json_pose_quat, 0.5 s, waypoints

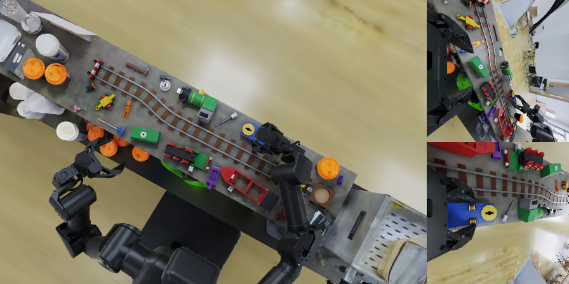R 605 15 34, 8 50 -86, 99 2 11, 67. L 264 442 148, 74 -31 -60, -37 -93 3, 95. Camera 389 102 1438, 6 4 -100, 52 -85 0
{"right": {"position": [0.605, 0.015, 0.034], "rotation": [0.148, -0.667, -0.697, -0.217], "gripper": 0.067}, "left": {"position": [0.264, 0.442, 0.148], "rotation": [0.096, 0.880, -0.163, 0.436], "gripper": 0.095}}

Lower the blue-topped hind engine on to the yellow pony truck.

{"right": {"position": [0.575, -0.029, 0.059], "rotation": [0.160, -0.663, -0.703, -0.203], "gripper": 0.026}}
